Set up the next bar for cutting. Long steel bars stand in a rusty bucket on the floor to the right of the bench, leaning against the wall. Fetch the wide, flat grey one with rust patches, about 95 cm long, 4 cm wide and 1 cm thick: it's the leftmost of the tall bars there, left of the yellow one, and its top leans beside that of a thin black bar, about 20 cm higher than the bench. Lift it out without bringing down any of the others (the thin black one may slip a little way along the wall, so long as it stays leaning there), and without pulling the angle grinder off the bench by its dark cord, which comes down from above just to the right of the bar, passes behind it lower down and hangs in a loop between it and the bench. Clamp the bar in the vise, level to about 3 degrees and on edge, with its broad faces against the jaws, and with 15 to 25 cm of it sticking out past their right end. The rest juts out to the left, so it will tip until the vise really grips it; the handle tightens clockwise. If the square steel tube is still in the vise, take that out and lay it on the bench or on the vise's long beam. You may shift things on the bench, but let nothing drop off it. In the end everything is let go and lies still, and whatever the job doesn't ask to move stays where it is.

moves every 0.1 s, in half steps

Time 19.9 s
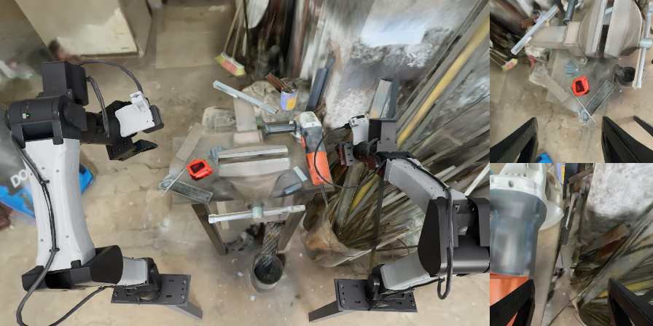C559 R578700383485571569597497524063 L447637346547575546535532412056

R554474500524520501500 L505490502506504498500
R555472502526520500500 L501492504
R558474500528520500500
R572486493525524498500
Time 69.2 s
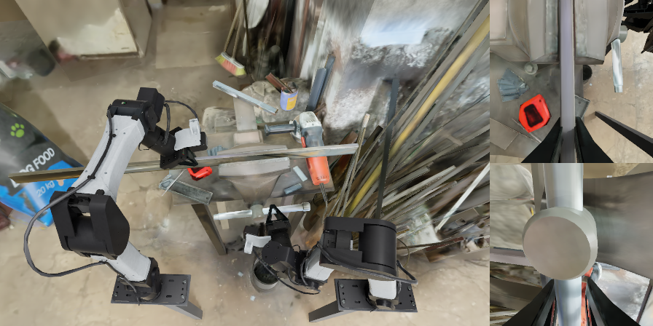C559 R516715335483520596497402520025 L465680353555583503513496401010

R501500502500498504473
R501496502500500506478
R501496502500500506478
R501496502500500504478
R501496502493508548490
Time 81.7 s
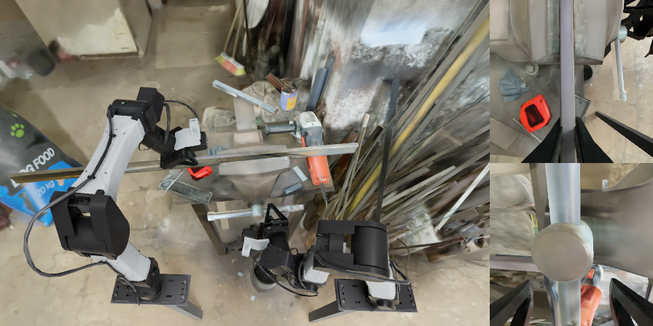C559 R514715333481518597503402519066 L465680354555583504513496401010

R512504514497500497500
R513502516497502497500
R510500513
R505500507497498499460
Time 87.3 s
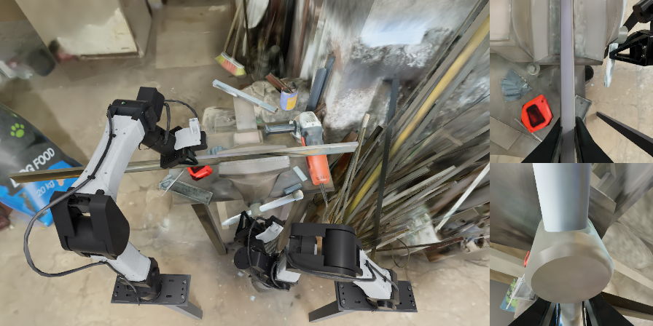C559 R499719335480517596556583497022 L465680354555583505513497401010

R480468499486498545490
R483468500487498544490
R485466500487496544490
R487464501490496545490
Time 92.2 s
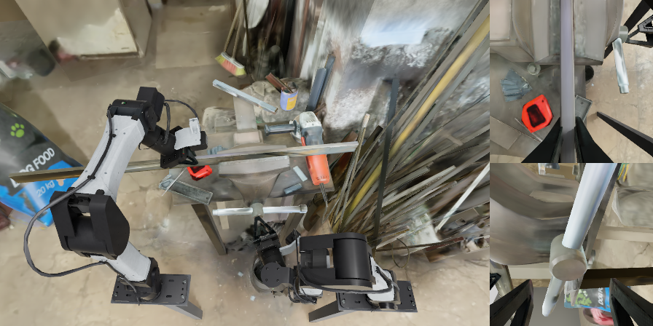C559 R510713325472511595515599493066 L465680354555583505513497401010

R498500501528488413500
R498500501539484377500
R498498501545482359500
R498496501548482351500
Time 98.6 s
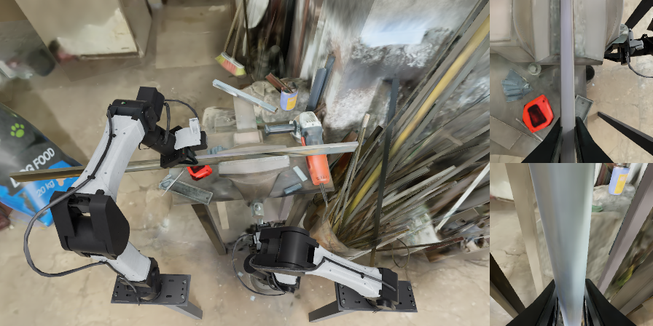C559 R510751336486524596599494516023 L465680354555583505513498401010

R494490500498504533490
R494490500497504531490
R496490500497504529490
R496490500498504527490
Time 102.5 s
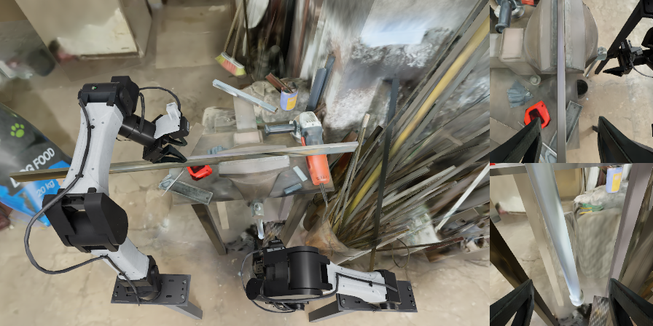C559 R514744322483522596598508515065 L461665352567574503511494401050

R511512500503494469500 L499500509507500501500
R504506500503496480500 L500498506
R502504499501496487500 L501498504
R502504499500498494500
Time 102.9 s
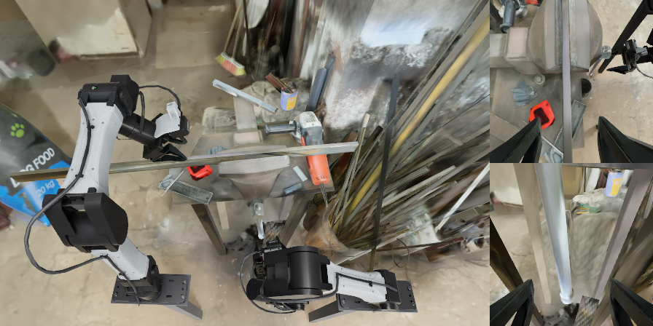C559 R514745322484523596598497517065 L460665353566575504511496401050

hold
hold
L501498497
L501498497
L501498497
L501498497
hold
L501498497
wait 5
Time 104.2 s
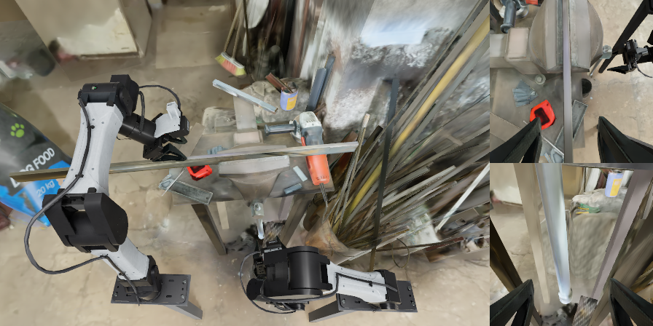C559 R514745322484523596598496517065 L460665353566575505511496401050

hold
hold
hold
hold
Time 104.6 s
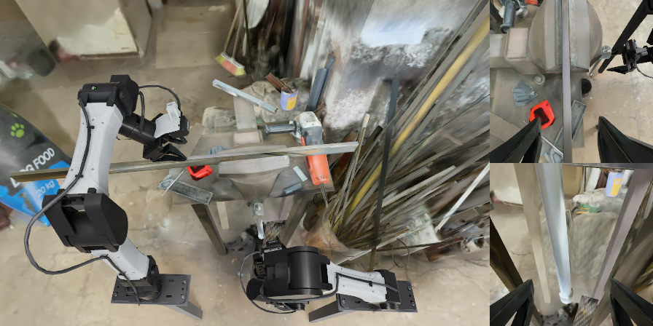C559 R514745322484523596598497517065 L460665353566575504511496401050

hold
hold
hold
hold
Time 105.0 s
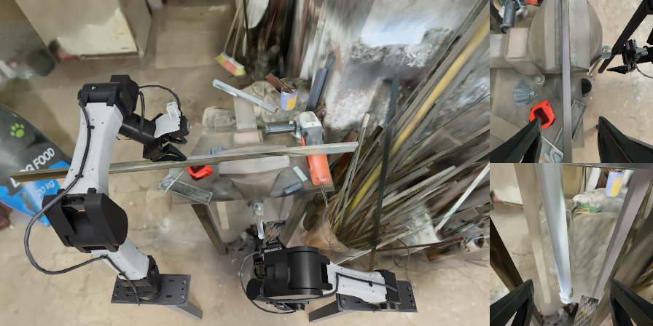C559 R514745322484523596598497518065 L460665353566575504511496401050

done
